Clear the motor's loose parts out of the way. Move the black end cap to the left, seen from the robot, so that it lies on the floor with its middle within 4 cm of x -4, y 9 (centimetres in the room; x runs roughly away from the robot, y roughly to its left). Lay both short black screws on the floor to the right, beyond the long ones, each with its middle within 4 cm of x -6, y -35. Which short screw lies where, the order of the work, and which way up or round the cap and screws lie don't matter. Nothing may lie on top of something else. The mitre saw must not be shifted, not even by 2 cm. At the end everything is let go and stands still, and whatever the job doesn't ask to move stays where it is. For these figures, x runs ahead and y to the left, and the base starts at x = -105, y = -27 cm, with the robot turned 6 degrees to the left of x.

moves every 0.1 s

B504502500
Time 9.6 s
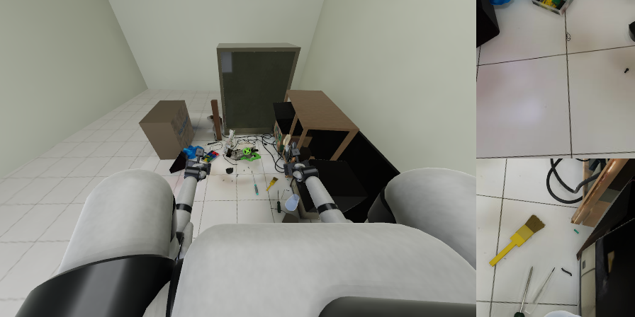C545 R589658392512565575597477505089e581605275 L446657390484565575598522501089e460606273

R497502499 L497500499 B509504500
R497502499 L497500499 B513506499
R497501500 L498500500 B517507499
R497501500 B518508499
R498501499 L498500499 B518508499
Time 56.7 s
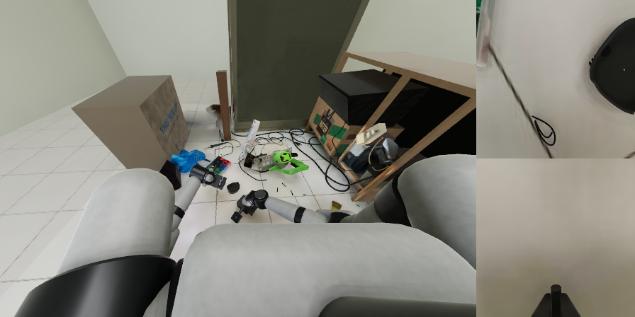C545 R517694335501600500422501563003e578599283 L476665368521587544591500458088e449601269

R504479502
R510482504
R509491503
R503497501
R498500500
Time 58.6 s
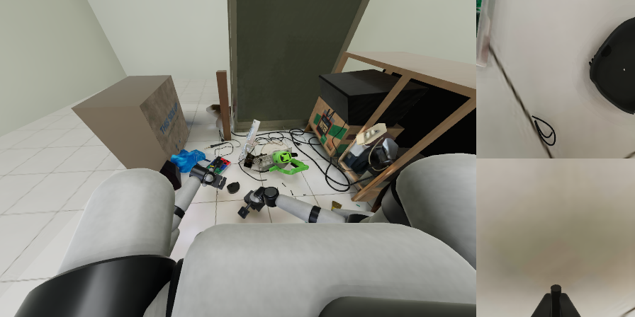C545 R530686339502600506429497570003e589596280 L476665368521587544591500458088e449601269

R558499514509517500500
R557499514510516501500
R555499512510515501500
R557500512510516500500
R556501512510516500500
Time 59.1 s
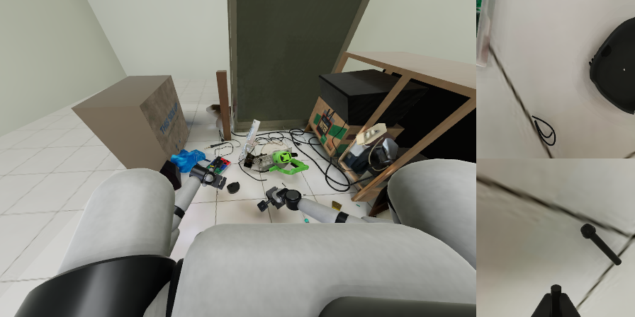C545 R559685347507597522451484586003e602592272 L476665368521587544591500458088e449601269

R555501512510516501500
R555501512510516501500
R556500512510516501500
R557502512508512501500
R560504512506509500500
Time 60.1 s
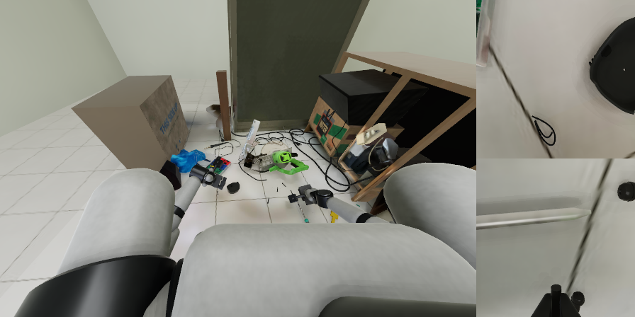C545 R605692358515593534476471592003e606590271 L476665368521587544591500458088e449601269

R498508510
R498504508
R499503508
R501501507
R500500506
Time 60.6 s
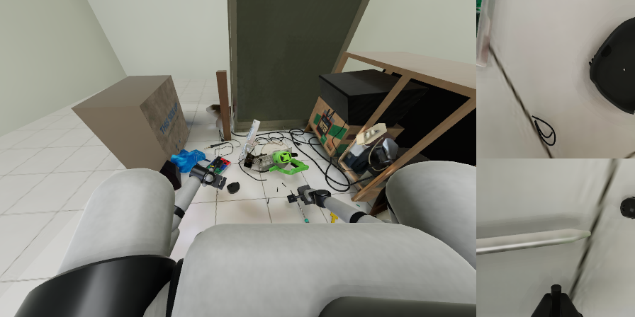C545 R605694359515593534476470592003e603592273 L476665368521587544591500458088e449601269

R499499506502500500514
R500499505502500500514
R500499505502500500510
R501499504
R501499504
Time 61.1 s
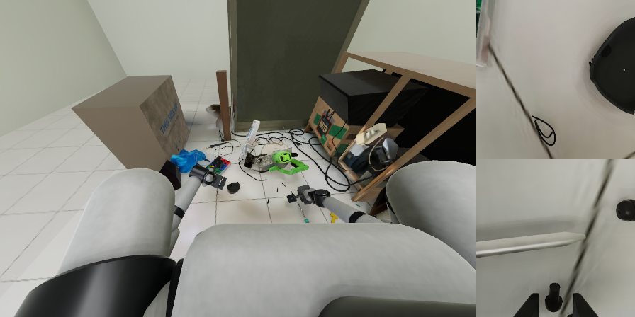C545 R605694360515593534475470592016e603592274 L476665368521587544591500458088e449601269

R500499503
R500499503
R500499504
R499499504
R500499503
R500499503
R500499504
R500499504
R500499503
R500499503
R500499503
R499499504
R499499504
R500499503
R500499502
R498485497
R495472491
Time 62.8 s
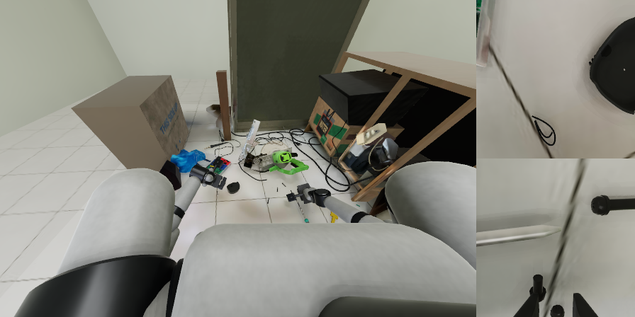C545 R603690361514592537475467591016e606590272 L476665368521587544591500458088e449601269

R495459482500500500540
R497454474499501500540
R497464475498500500540
R499474482498500499540
R500490488498500500529
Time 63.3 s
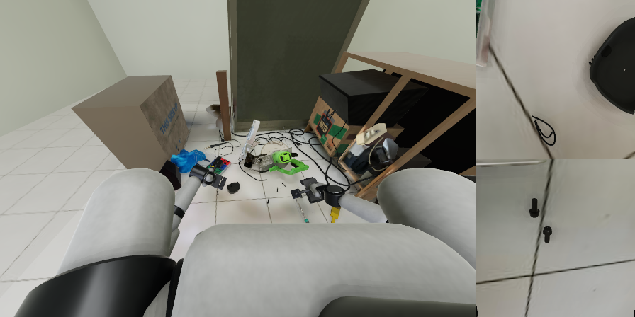C545 R602670355515591538475466591082e619578264 L476665368521587544591500458089e449601269

R496499492498500501513
R498504495
R497504496
R498504497
R499503497
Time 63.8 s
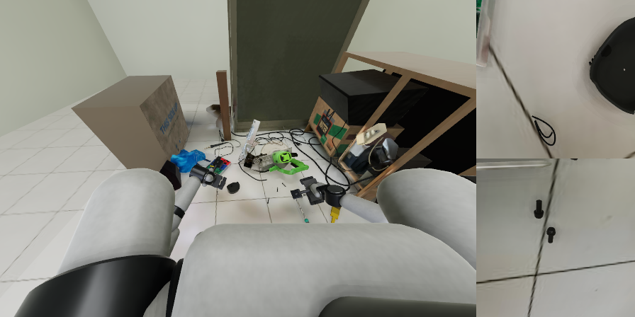C545 R602670354515592537475467591089e620576264 L476665368521587544591500458089e449601269

R498503497
R498503497
R498503497
R498503497
R499503497
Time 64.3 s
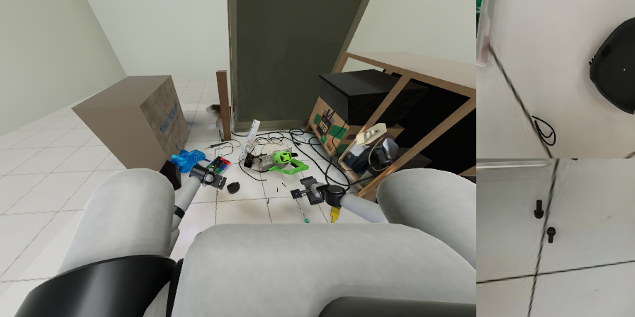C545 R602670354515592537475467591089e620576264 L476665368521587544591500458089e449601269

R499503497
R498503497
R498503497
R498504497
R499503497
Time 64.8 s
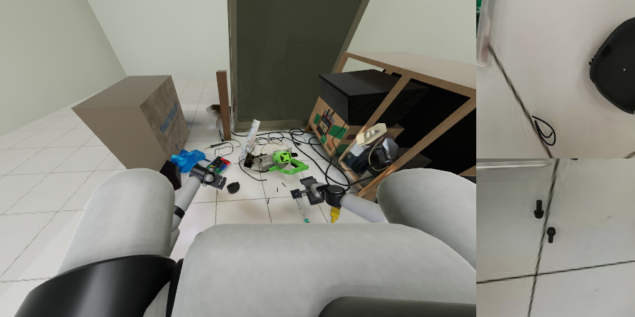C545 R602670354515592537475467591089e620576264 L476665368521587544591500458089e449601269

R499503497
R498503497
R498503497
R498503497
R498503497
R498503497
R498503497
R498503497
done
